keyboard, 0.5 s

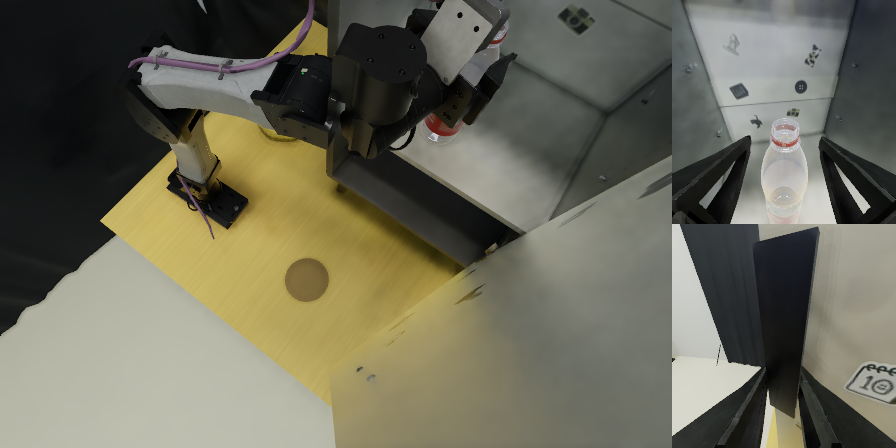R 59 373 -63, -87 3 48, 48 -1 88, 28. L 176 335 329, 75 1 66, 66 1 -75, 71. Camera 867, 3 95 31, 100 -3 0

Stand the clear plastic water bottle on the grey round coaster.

R> x28 L> d18 w15 x6
